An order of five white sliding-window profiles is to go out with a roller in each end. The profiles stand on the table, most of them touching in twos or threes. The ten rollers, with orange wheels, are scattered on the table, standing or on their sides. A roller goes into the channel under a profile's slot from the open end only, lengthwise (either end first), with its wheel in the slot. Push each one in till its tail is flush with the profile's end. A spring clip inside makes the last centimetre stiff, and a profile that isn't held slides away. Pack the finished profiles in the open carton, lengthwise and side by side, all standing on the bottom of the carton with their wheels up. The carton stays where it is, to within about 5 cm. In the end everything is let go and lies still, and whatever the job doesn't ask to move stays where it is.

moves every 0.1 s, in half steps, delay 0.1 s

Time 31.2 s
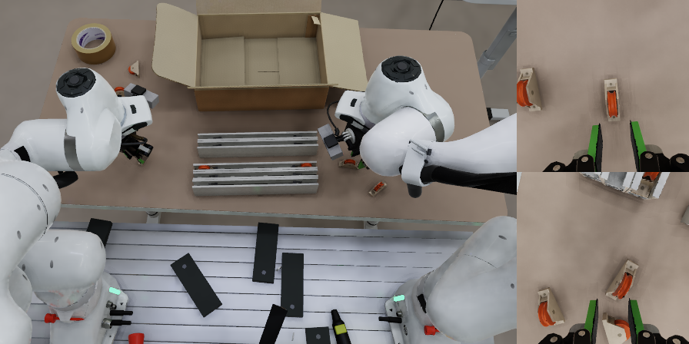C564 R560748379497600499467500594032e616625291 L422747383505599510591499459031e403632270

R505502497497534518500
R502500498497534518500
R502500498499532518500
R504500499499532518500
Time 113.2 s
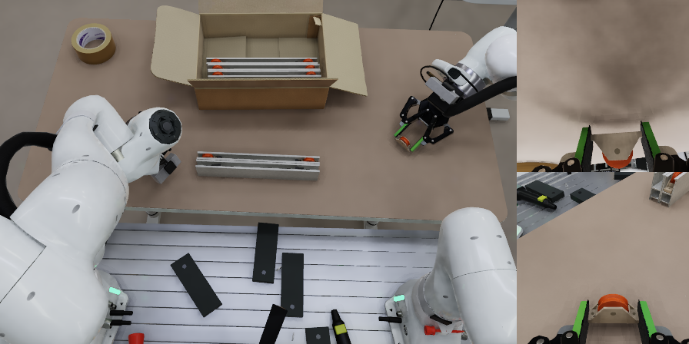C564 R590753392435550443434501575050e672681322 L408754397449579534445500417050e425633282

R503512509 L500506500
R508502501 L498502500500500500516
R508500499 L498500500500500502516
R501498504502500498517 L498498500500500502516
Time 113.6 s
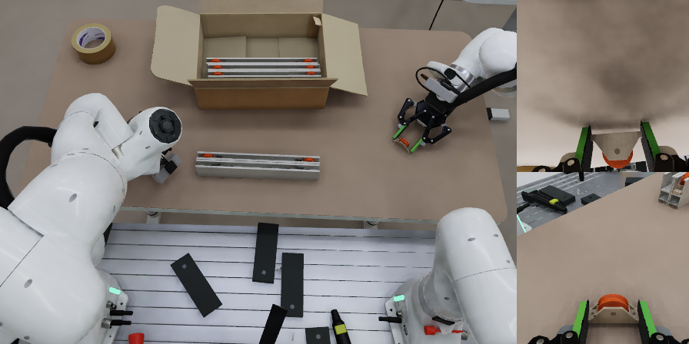C564 R591755393436546439431500573050e671685328 L408755397449579534445500417053e424632284

R499498504502500498517 L498498500500500500510
R503496505502500498517 L498468500498494498500
R505496505502502500510 L498442500497486493500
R503496505 L500450498497490495500
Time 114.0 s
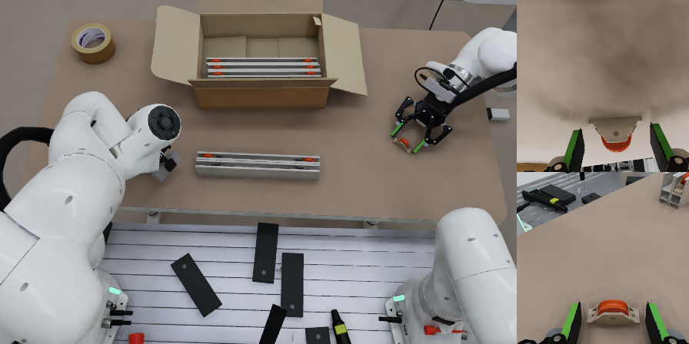C564 R590755393436547439431501572066e671684328 L408752397449580532447501415066e423632283

R504474503504506499500 L501480494495488495466
R501458504505510497500 L495502493495482493466e486486522
R504450501505512495500 L498496498495480491469e485484526
R502468498505508497500 L500496500497486495480
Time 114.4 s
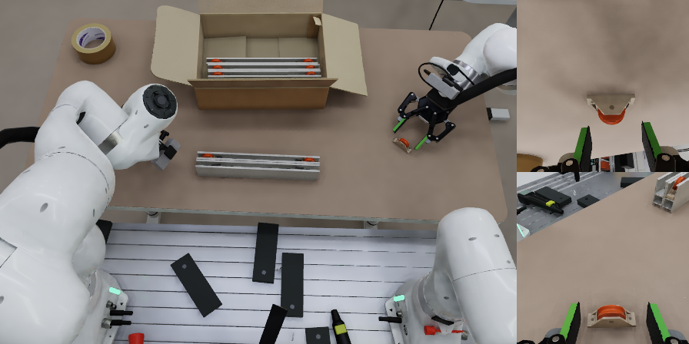C564 R590750393435548442434501575066e671682325 L408747397450583525457501410047e419631281

R500482502507516493466 L497500495495480491490
R500488502510526488466 L497502493494470487500
R505490497515532482469 L496500497493466483500
R506496491515534482479 L498500498495466483500
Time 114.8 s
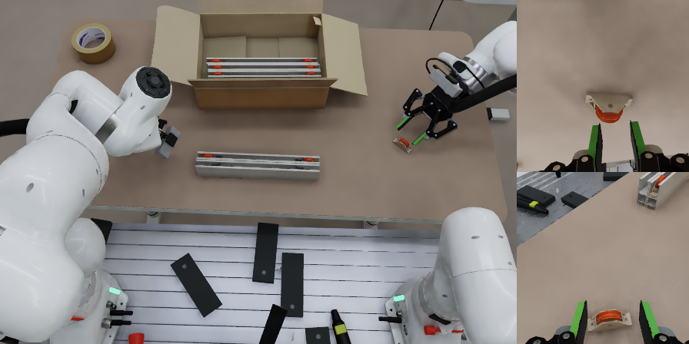C564 R591747394431555453444501583049e672677316 L407747396453587514473501404031e417629286

R503500496511534482489 L499502494495466483500
R502500498509532481500 L499502494497466483500
R504498499510532479500e488466429 L499502496499466484500
R504500499510532479500e484466428 L497500495499466482500
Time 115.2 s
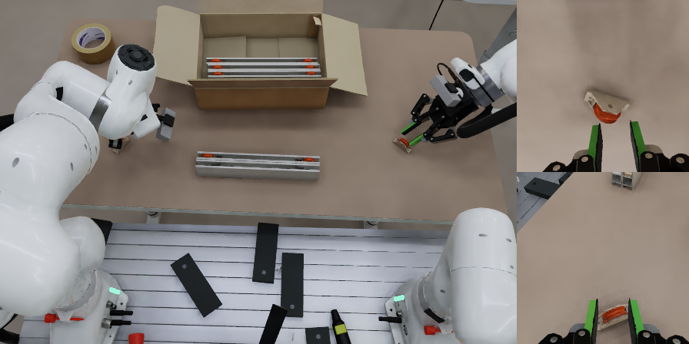C564 R591747393431567473465501594032e671669300 L407747395462593501498501400031e416627291

R505500495507532481500 L497500493499466482500
R507500497506532479500 L499500496501466482500
R504498499506534479500 L499502496503466484500
R505500497504534478500 L499502496503466484500
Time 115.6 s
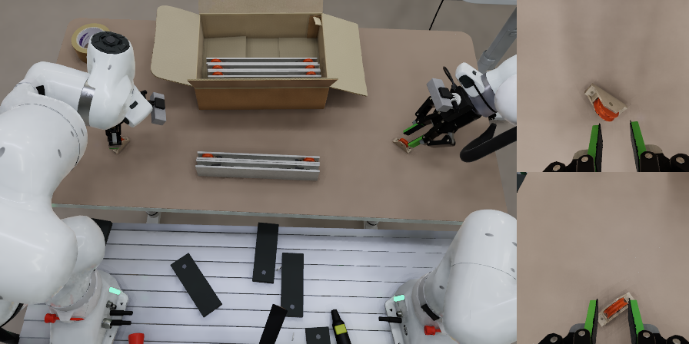C564 R592747393437577491488501599032e667662288 L406747394475597494524500403031e414626293

R507502495504532478500 L497502495505466483500
R509500497502532478500 L499500496507468483500
R504498499500532478500 L497500493509468485500
R505500497499532480500 L499500494509466485500
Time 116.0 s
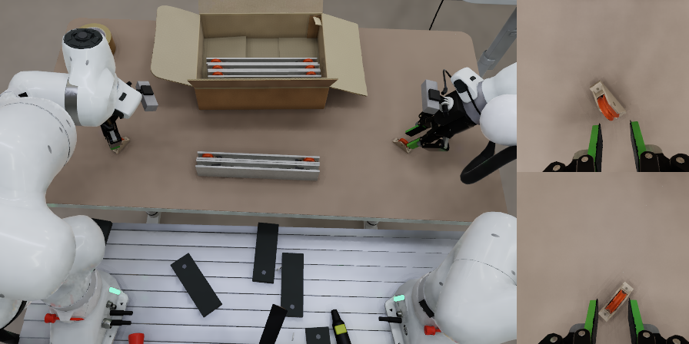C564 R593747392447585504509501600032e660654281 L406747394487599493544500410031e414626292

R507500497497532479500 L499502496509466485500e491502480
R507502497497532479500 L499502496511466486500
R509500497495532479500 L499502496512466488500
R509500497494532479500 L497500495512466488500
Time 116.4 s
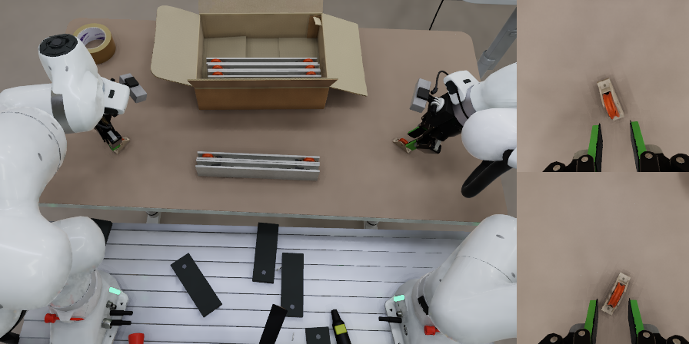C564 R593748392463592513534501594032e649644278 L405747393499600499568500427031e413627288

R507500497496518487500 L499500496507482493500
R504500501501504494500
hold
hold
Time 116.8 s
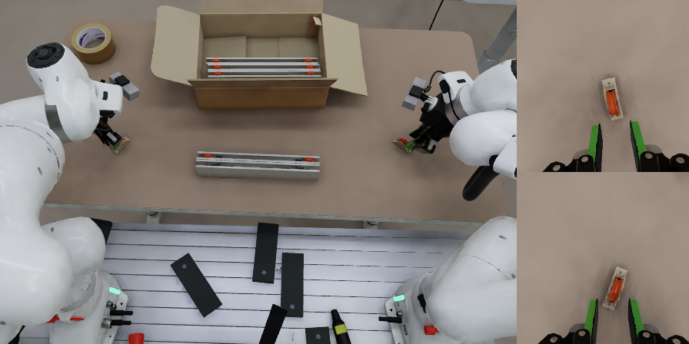C564 R594748391471595514544500590032e643639278 L405747393503600504575500434031e414628284

hold
hold
R502500498497514493500 L498500500505484495500
R505500497492528486500 L498500498512470492500
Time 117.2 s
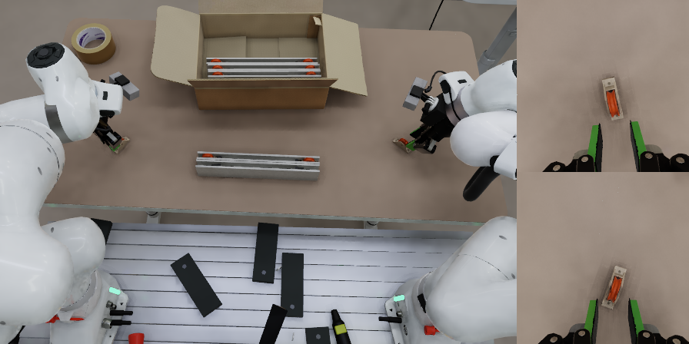C564 R594748391472595514546500589032e642638278 L405747393504600504577500436031e413628284

R505502497489532480500 L503526496509482495500
R505500497487532482500 L511550498
R505498497487532484500 L511550506
R507496497487532484500 L503532509
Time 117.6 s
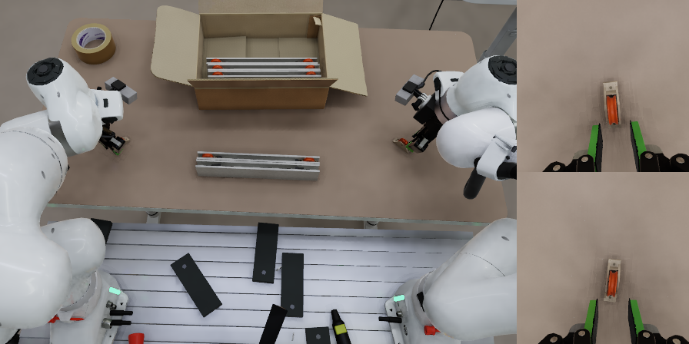C564 R595748390486598512565500576032e634633280 L406753392506599509583500444031e413628285

R496524499491516490500 L500508502502502500468
R487550502 L500502498500502500468
R489550504 L500502498500500500472
R495532503 L500500500500500500482
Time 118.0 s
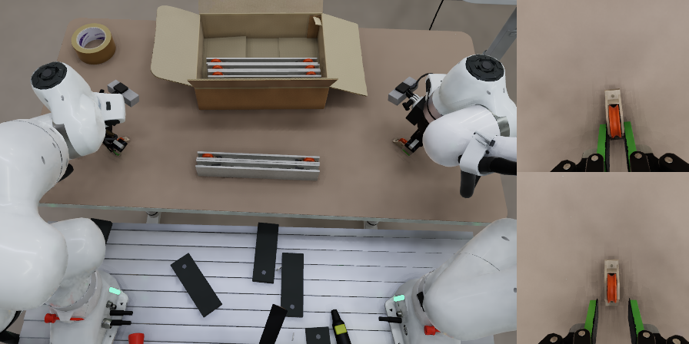C564 R594754390493599508572500569032e627629286 L406756393506599509583500444016e412626289

R499508504500500500468 L500502500500500500486
R500504502500500500468 L500502500500500500486
R498502502500500500471 L504486499500514500486
R500502502500500500481 L507472497500530500490
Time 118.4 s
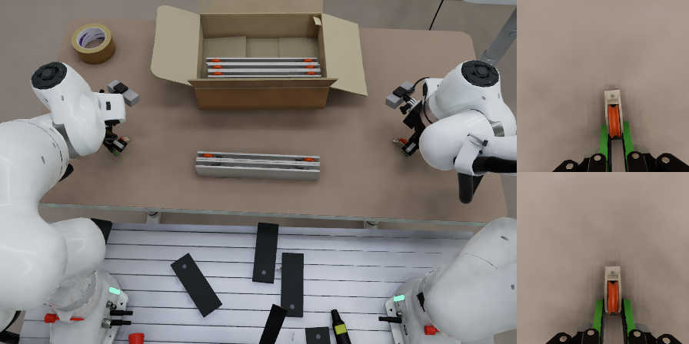C564 R594756390493599508572500569017e626628290 L406756393506599509582500442014e412627289

R500502502500500500487 L520466489500536498490
R500502502500500500487 L531474483500534498490
R490482496500486500487 L550488478500534500490e498510465
R481464493500472500490 L559492474500534500490e497510469
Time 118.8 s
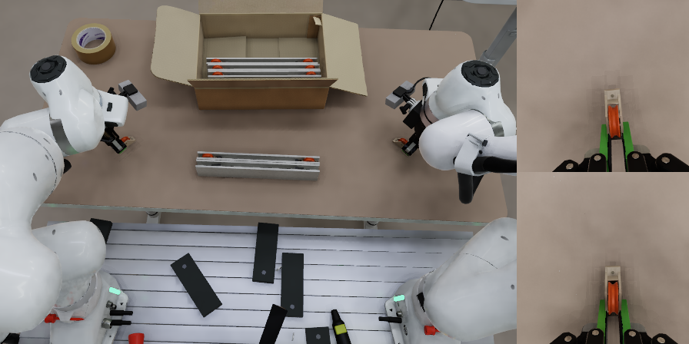C564 R594756390493599508571499571013e626628289 L411750391508599508565500424014e410628283

R458464483500470502490 L559496474500532500490
R444480474498474500490 L553496477500528500490
R442496474498478500490 L540498482498522500490
R443494476500480500490 L540496482498520498490
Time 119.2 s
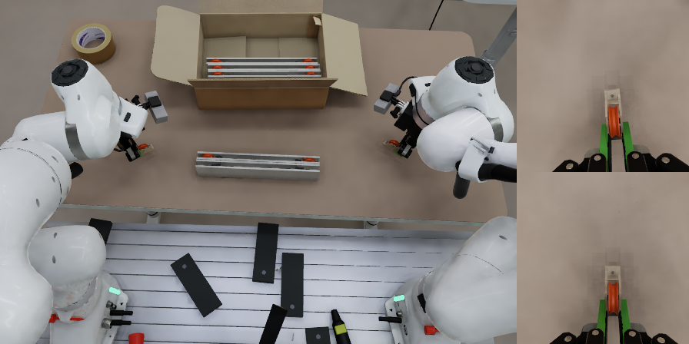C564 R585751386491599506555500584013e631631285 L422750386509599505546500411014e408629278

R443492476500480502490 L542494483500522498490
R434494468498478500490 L544496479500522500490
R432496470498478500490 L544496479500522500490
R434494472500478500490 L544496481500524500490
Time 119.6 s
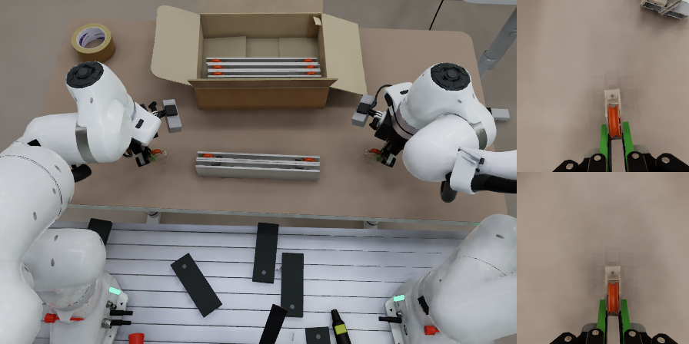C564 R573750381490599505541500591013e633631286 L431749383510599504532500405014e406629276

R434494470500480500490 L543496483500524500490
R438496471500480500490 L537500484500522500490
R447496477498482500490 L530500489500520500490
R458498483498486502490 L524502492498516500490
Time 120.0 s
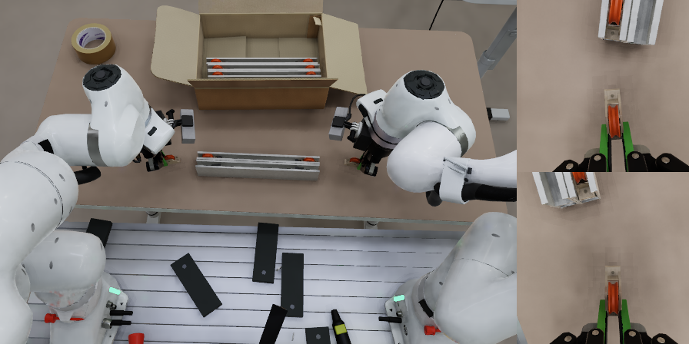C564 R560749375490599504526499597013e633631290 L438748379511599502515500401014e404629276

R466498488498488500490 L521500494500512500490
R473498491500492500490 L515500494500510500490
R477500494500490500490 L513502496500512500490
R480500499500490500490 L511502498500512500490
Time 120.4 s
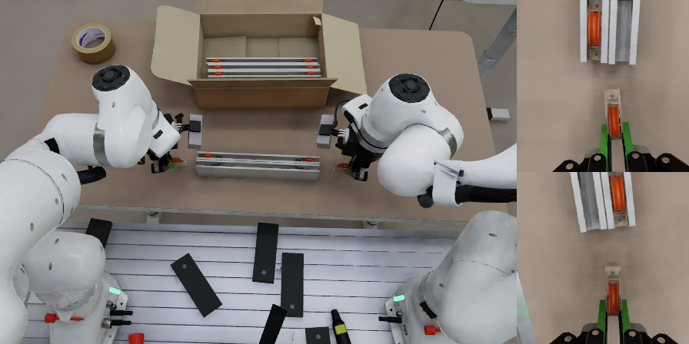C564 R554749372490599502518500598013e633631293 L442748378511599501506500400014e403629277

R482502499498490500490 L510502500500510500490e509498508
R482502501498490500490 L510502500500510500490
R484502501500490502490 L508502499500510500490
R484502499500492502490 L508502499498510500490
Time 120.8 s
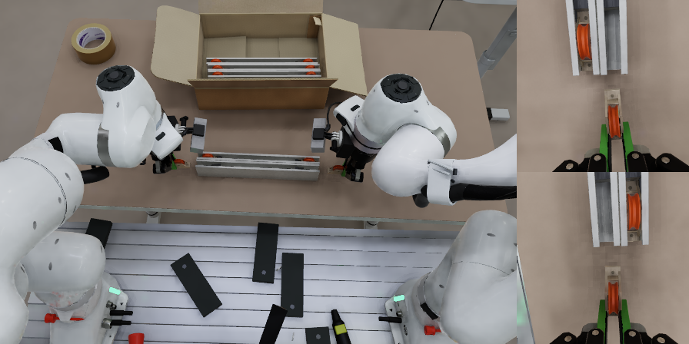C564 R551749372490599501510500599013e631630295 L444749378511599500498501400014e404628278

R486502498500494500490 L508502499500508500490
R490502500 L504502499
R495500503
Re503502509
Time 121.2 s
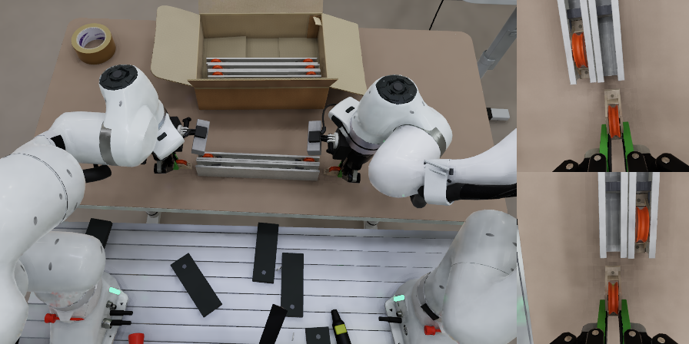C564 R549749371489599501506499600013e631630297 L445749378511599500494500400014e404628279

hold
hold
hold
hold
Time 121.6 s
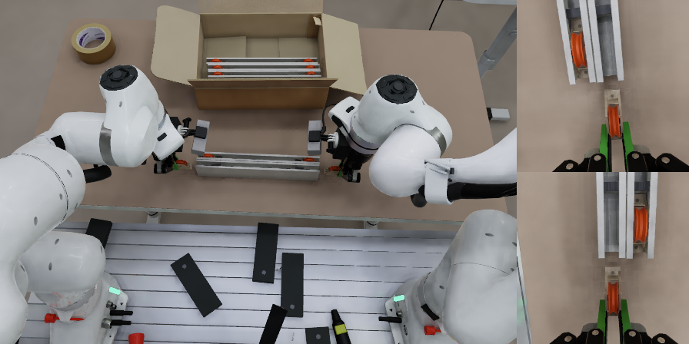C564 R549750372489599501507499600013e631630298 L445749378511599500494500400014e404628279

hold
hold
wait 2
R492500499 L506500499
R488500500 L513500498
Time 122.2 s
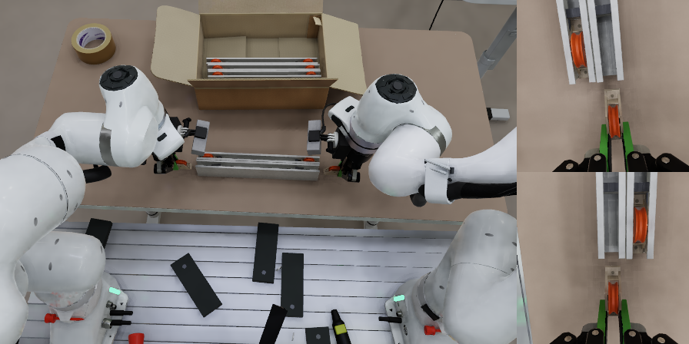C564 R548749372489599501507500600013e631630298 L445749378511599500494500400014e404628279

R486500502 L516500501
R489500502 L512500500
R492500501 L508500501
R494500499 L506500501
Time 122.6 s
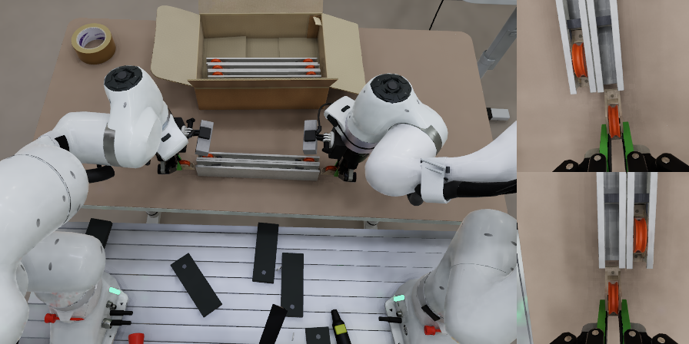C564 R546749372490599501507499600013e630629299 L447749378511599500494501400014e404628279

R494502501 L506500501
R494502501 L506502499
R494502501 L506502501
R494500501 L508500501
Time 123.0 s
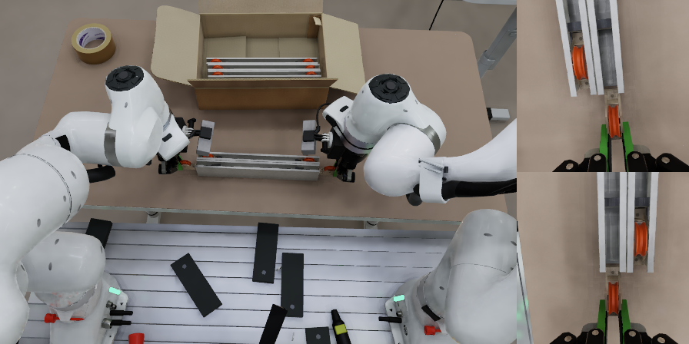C564 R546749372490599501507499600013e629629300 L448749378511599500494501400014e404628279

R492500501 L508500501
R488502500 L512502500
R484504501 L516504499
R486504502 L516504499
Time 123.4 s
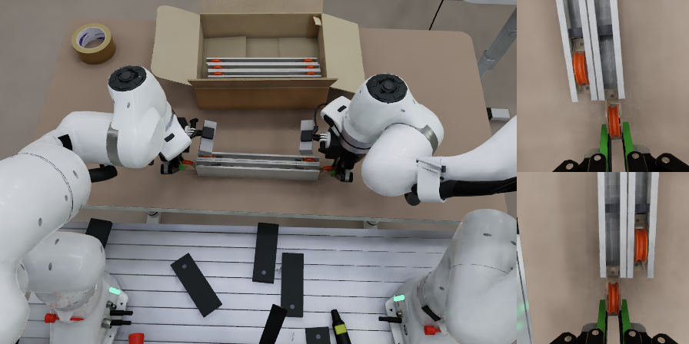C564 R544749372489599501507499600013e628629300 L449749378511599500494501400014e404628280

R489502502 L512502500
R492502501 L508502501
R488502500 L512502500
R484502501 L516502499e510500504
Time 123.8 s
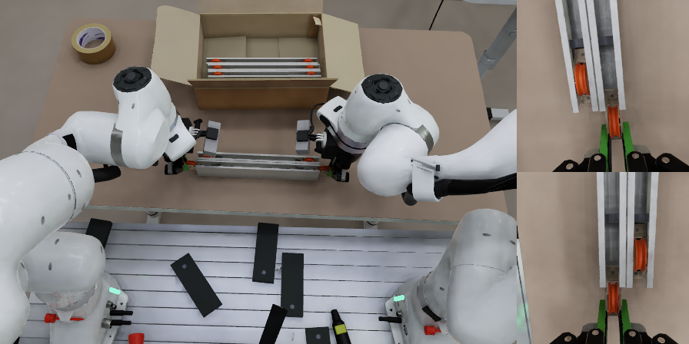C564 R542750372489599501507499600013e626628302 L451749377511599500494501400014e405627281

R481500503 L518500499e511500504
R483500503 L516500501
R484502501 L514500500
R484502501 L516500499
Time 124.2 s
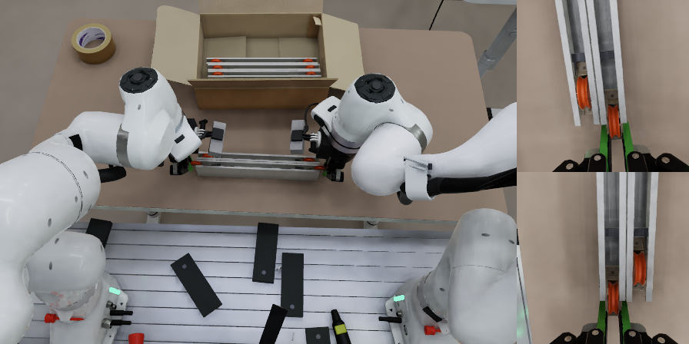C564 R539750372490599501507499600013e624627303 L454750377511599500494501400014e406628281

R490502500e496500510 L512500500
R496500499e501502506 L506500503
hold
hold
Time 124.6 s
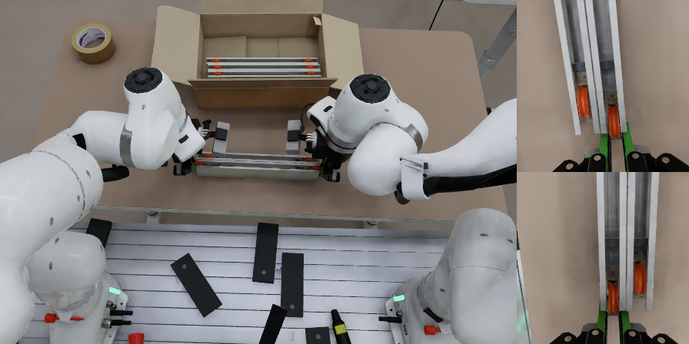C564 R537750372489599501507499600013e623627305 L456749377511599500494501400014e406627282

hold
hold
hold
hold
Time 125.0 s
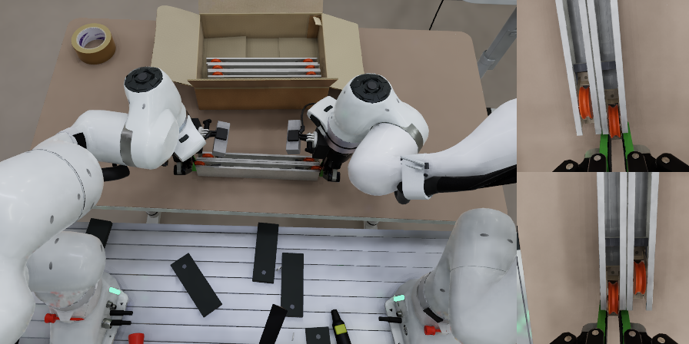C564 R538750372489599501507500600013e623627305 L456750377511599500494501400014e406627282

hold
hold
R500500500500500502514 L498500500500500500514
R500500500500500502512 L498500500500500500511
R506502499499500504512 L492502501499500496511
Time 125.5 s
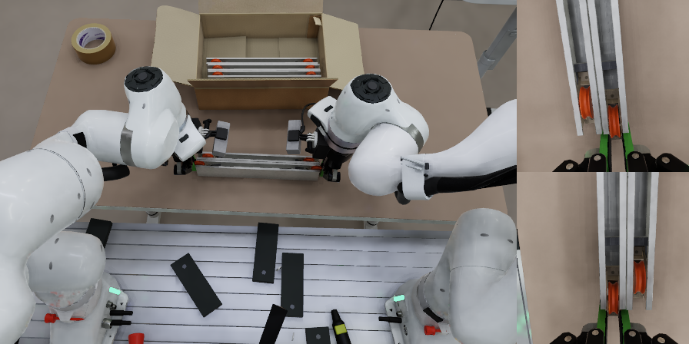C564 R538750372489599501507499600017e624627304 L456750377511599500494500400018e406627283

R514504498499500506500 L484502499499500494500
R520504499501500508500 L480504499499500492500
R520504499501498508500 L482502497501500492500
R518504499501498506500 L482502497499502492500
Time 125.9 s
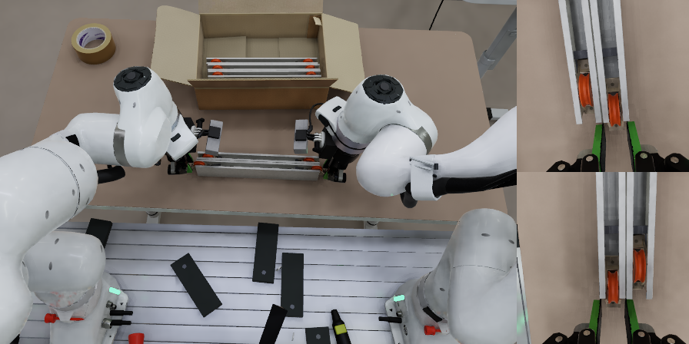C564 R541750372485599501507500600026e627628303 L453750378514599499494500400025e405627283

R518504499501500506500 L480502499499502492500
R512502500 L488502498499500494500
R506504499 L496500497
L498500498
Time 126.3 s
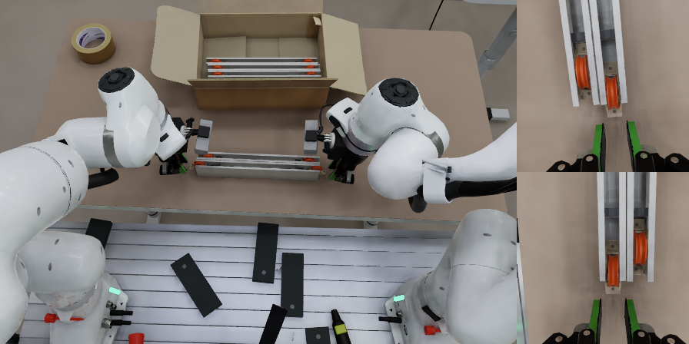C564 R544751372482598502507499600026e631630300 L450751378518598499494500400025e404627282

R500502502500498500482 L498500498500500500482
R498502502500498500482 L500502498500500500482
R490502500500500502485 L511500498500500500485
R482502501500500502495 L517500497
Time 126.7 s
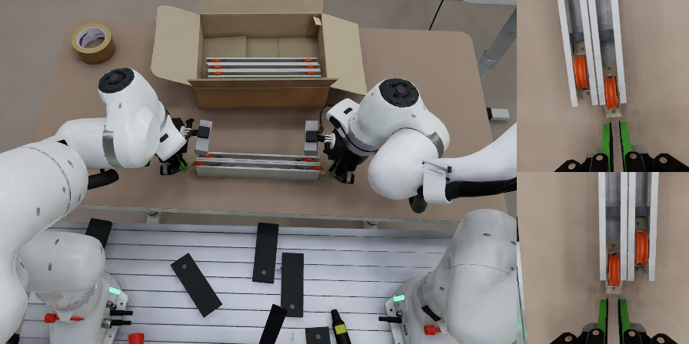C564 R544751372482598502506499600010e631630301 L450751378518598499494500400008e404627282

R477502502 L523500498
R477502504 L520502499
R481500505 L518500499
R484500501 L519500497e509502497
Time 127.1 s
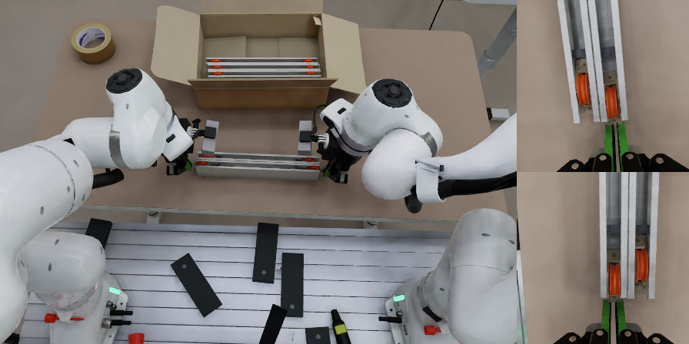C564 R540751372481598502506499600007e629629303 L454751377518598499494500400006e404627284

R484500501 L517500497e509502495
R481500503 L517500497
R477500502 L521498497
R484500501 L519498497
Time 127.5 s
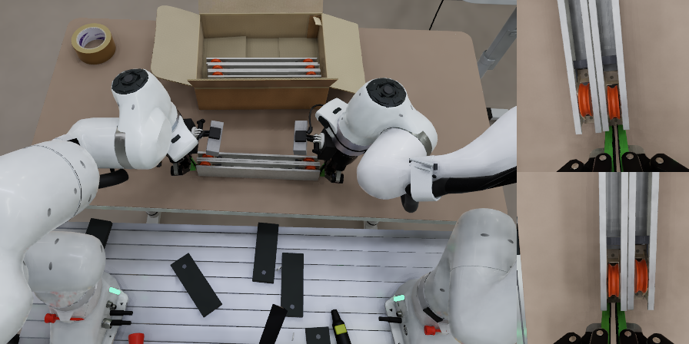C564 R537751372481598502506499600007e627628304 L456751377518598499494500400006e406627284

R490500500 L511500498
R490498500 L511498498
R490498500 L511498498
R490498500 L509498497
R490498500 L509498497
R490498500 L509498497
R490498500 L509498497
R490498500 L509498497
R508494499500502502540 L494494499500502498540
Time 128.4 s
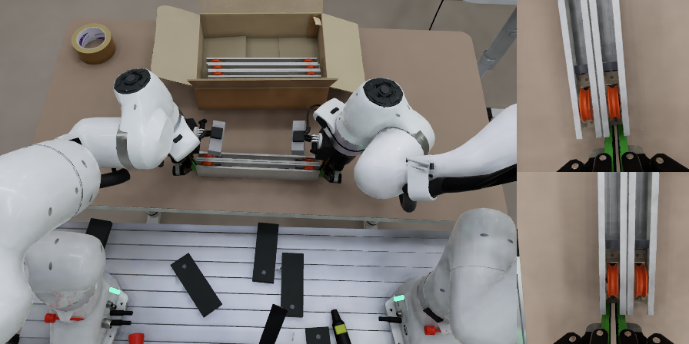C564 R537752372482598502506499600007e626628304 L457751377518598499494500400006e406627284

R529490499500502502540 L480488499500502498540
R556462506501512508540 L480458499500500500540
R571438510502520513540 L489430496500500502540
R565430513502520513532 L517436495499500504536
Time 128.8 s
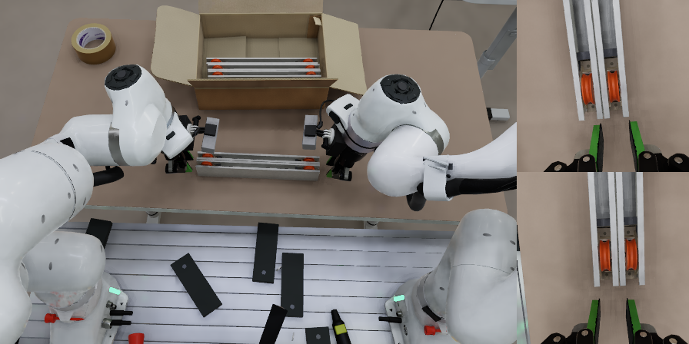C564 R544747373478597503512500599033e634631299 L454746378518598499494500400034e405628280

R554444507500518510523 L533462496499500504526
R539458509501516508514 L539486499500500502517
R536454514503516509505 L553488501500500502507
R538448517503516509500 L563494497
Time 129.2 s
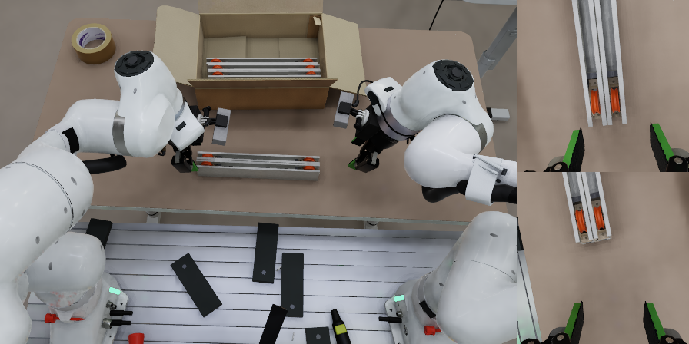C564 R555735376471595508526500597061e647641283 L461738377516599499494501400066e405629277

R531448518503514509500 L569498498
R525446520503516509500 L565498501500500502500
R520444526502516511500 L565498501501500504500
R520446526503516509500 L567498499
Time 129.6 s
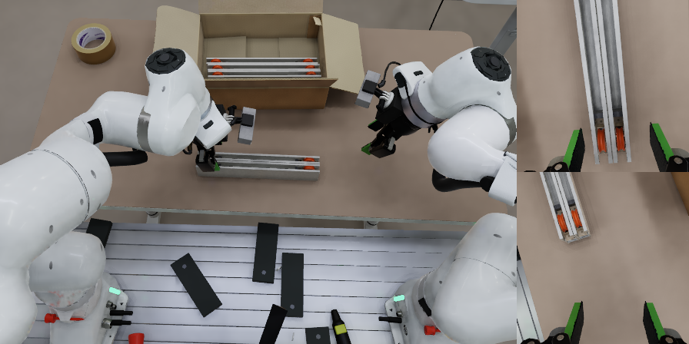C564 R560725380466593514536499593061e651646275 L472737377516599499493500400065e407628282

R517446529503516509500 L567496501
R513444533503516509500 L565498501499500504500
R508444534503514509500 L567498499
R510442534503516509500 L567496499
